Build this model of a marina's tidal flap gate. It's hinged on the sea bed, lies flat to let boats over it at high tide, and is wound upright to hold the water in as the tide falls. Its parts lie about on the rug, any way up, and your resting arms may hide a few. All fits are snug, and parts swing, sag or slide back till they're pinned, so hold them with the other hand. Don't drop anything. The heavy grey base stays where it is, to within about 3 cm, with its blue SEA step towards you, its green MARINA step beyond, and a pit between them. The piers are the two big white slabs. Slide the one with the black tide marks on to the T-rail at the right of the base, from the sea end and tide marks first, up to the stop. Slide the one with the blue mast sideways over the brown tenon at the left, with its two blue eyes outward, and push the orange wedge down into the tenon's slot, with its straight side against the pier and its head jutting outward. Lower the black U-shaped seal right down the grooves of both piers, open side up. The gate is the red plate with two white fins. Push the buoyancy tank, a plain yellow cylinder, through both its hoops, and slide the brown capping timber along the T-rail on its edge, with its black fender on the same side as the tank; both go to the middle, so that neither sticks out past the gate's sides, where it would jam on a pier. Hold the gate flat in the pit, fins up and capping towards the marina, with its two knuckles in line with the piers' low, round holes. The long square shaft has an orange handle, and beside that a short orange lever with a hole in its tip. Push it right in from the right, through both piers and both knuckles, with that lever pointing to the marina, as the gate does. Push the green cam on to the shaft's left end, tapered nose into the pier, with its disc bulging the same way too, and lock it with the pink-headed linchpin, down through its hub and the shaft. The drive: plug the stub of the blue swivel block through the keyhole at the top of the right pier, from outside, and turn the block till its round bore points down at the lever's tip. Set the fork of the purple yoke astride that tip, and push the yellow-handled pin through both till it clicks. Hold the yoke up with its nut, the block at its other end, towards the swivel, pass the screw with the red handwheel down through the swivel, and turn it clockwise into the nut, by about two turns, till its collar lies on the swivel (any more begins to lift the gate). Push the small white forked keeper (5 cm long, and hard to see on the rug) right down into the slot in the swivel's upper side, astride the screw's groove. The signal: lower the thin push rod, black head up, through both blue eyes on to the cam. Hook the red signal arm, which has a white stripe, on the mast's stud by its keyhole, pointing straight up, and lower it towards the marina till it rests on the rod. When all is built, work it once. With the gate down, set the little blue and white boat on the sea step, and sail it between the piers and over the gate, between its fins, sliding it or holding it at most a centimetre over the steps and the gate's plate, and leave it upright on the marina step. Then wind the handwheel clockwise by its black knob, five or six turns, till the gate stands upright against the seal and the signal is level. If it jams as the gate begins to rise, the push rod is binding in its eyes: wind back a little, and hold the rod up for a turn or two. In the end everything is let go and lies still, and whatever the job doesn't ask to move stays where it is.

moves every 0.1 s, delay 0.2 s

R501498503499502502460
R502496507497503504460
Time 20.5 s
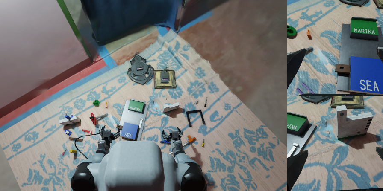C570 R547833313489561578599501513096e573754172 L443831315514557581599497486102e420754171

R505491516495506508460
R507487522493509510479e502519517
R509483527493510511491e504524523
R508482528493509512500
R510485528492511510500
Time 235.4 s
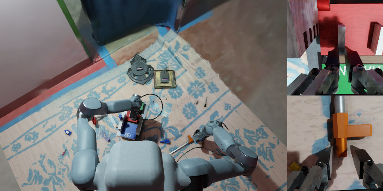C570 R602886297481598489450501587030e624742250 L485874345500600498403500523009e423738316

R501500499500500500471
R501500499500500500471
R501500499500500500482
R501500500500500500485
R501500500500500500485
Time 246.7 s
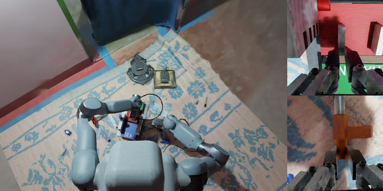C570 R526879320477597506525500597016e600769255 L485874345500600499403500523009e423738316

R496500501
R495501501
R493501502
R492500502
R492500502e488510493
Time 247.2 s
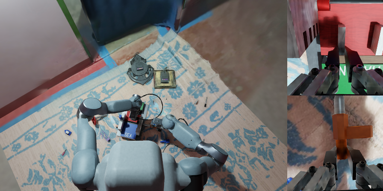C570 R524880320477597506525500597016e598771255 L485874345500600499403500523009e423738316

R493500501e485513489
R492500500
R493500501
R493500501
R493501501
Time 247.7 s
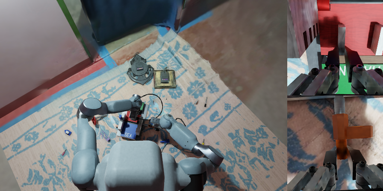C570 R520879321477597506525499597016e593775252 L485874345500600499403500523009e423738316

R493501501
R496500500
R496500500
R495501500
R493501501
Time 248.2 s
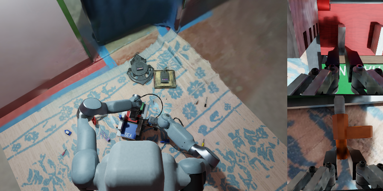C570 R517879322477597506525499597016e588778251 L485874345500600499403500523009e423738316

R493501501
R493500501
R496500500
R497501500
R497501500e487507492
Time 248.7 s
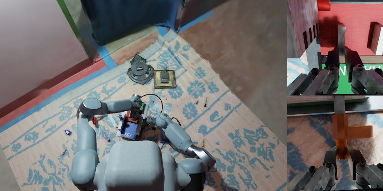C570 R514879323477597506525500597016e583781249 L485874345500600499403500523009e423738316

R496500500e485508490
R495500500
R493500501
R491500502
R489499503e482507494
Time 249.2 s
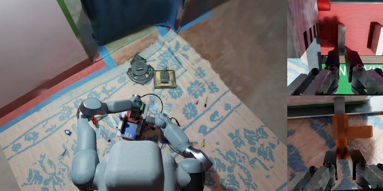C570 R513880323478597506525500597016e580783247 L485874345500600499403500523009e423738316

R500500500500500500500
R500500500500500500500
hold
hold
hold
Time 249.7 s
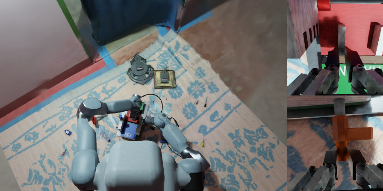C570 R512880323479598506525500597016e576785245 L485874345500600499403500523009e423738316

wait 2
R500499499
R497499499
R495498500500499501500e487505491
R493498500e483507490
R491497500
R493498501
R494499501
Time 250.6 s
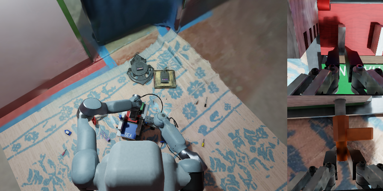C570 R512880323480598505524500597016e572786243 L485874345500600499403500523009e423738316

R490499502e484505495
R487499503e480506496
R485499504501501501500
R491500502
R494500501
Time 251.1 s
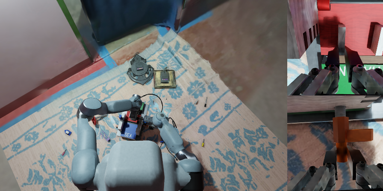C570 R509880324479598506525500597016e568787243 L485874345500600498403500523009e423738316

R494500501
R493499502e488503498
R491499502e487503498
R490499502
R495500501
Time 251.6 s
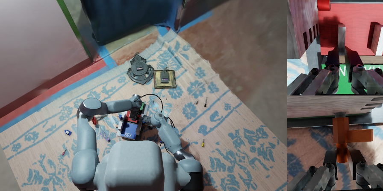C570 R507880324480598506525499597016e565788242 L485874345500600498403500523009e423738316

R497500500
R497499500
R497499500
R497500500
R497500500
R497499500
R497499500
R497500500 L500500500501500501514
R497500500 L500500500501500501507
R497499500 L501499500
R497499500 L501498500
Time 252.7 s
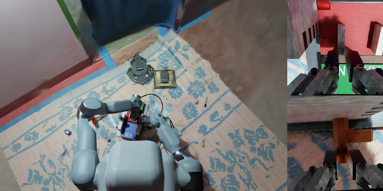C570 R506880324480598506525499597016e564788242 L484874346499600499403499523016e423738316

R497499500 L501499500
R497499500
R497499500 L501494500
R498500500 L501490500
R498499500 L499485502499501499500
R497499500 L498481503499501498500
R497499500 L489485508499500496500
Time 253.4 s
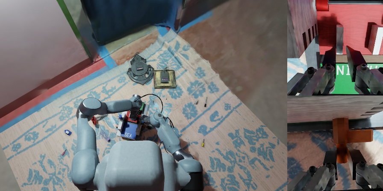C570 R506880324480598506525499597016e564788242 L484872345499600499403499524016e421737316

R498500500 L481491513499500494500
R498500500 L474498515499500493500
R497499500 L473501516498500492500
R497499500 L469502517498499492500
R498499500 L468502519498499493500
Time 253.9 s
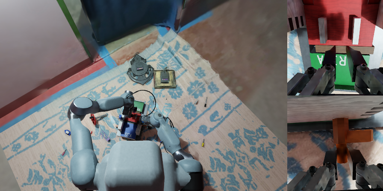C570 R506880324480598506525499597016e564788242 L473869351513599496404514524016e411732315

R498500500 L471504516498499493500e492493499
R497500500 L476505515499499494500e498494502
R497499500 L480503511
R498499500 L488506508500500499500
R498499500 L495510504499501498500
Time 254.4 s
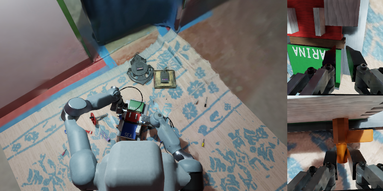C570 R506880324480598506525499597016e564788242 L461871357522597494405523522016e407731314

R497499500 L495509503e512501505
R497499500 L497508502e512498506
R498499500 L499506503
R498500500 L500507502
R497500500 L501507500
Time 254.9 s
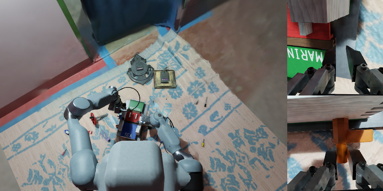C570 R506880324480598506525499597016e564788242 L460876358524597493406525523016e411733315

R497499500 L501505500
R498499500 L501505501e510498504
R498499500 L501506501e512498505
R497499500 L499503501
R497500500 L498499502
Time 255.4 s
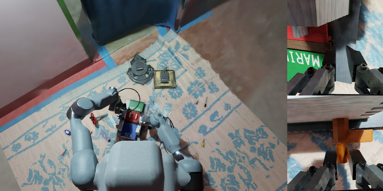C570 R506880324480598506525499597016e564788242 L461880358524597492406525523016e414734315

R498500500 L501498502
R498499500 L501498501
R497499500 L501499501
R497499500 L501499501
R498499500 L501498501
R498499500 L502498500
R497500500 L502499500
R497500500 L502499500
R498499500 L502498500
R498499500 L502498500
R497499500 L502499500
R497499500 L502499500
R498500500 L501498500
R498500500 L501498500
R497499500 L502499500
R497499500 L502499500
R498499500 L502499500
R498499500 L502499500
R498500500 L501499500
R497500500 L501499500
R497499500
R498499500 L502499500
R498499500 L503499500
R497499500 L505499499
R497499500 L506499499
R498499500 L507499499
R498500500 L507499499
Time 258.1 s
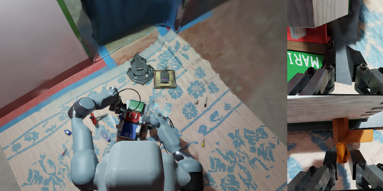C570 R506880324480598506525499597016e564788242 L461880358524597493406525523016e415734316

R497500500 L506499499e506495504
R497499500 L506499499e507495504
R498499500 L503499499
R498499500
R497499500
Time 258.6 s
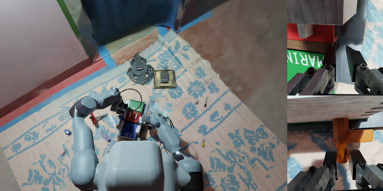C570 R506880324480598506525499597016e564788242 L463879358524597493406525523016e417733317

R497500500
R498500500
R498499500
R497499500
R497499500
R498499500 L497496501
R498500500 L494492502
R497499500 L483489507501500501535
R497499500 L474488511503501503535
R498500500 L469494515505502505525
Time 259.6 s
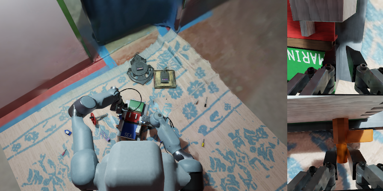C570 R506880324480598506525499597016e564788242 L461877359524597493406524523025e415731317

R498499500 L468499517506503506508
R497499500 L470502515505502505500
R498500500 L468502518506502506500
R498499500 L467502520507503507500e502495502
R497499500 L466501520507504507500e502495502
